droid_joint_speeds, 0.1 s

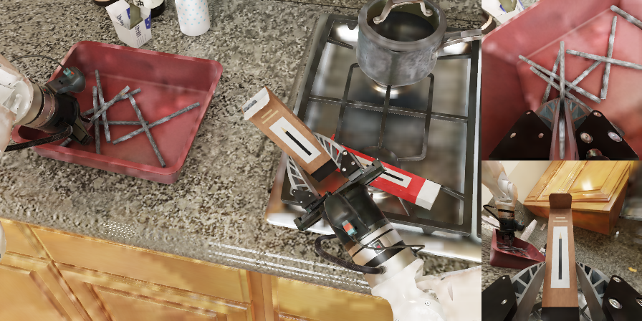R joints 9 -53 -58 -107 35 -33 -74, 533 -31 145, 78 56 26, 37 -76 53, 46. L joints -9 -59 56 -28 -87 17 -48, 686 368 21, 49 -19 -85, -64 -74 -20, 6. Camera -13 -19 839, 60 9 -79, 6 -100 -7

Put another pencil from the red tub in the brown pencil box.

[0.00, 0.00, 0.00, 0.00, 0.00, 0.00, 0.00, 0.64, -0.24, 0.07, 0.04, -0.27, 0.04, 0.09, 0.04, 1.00]
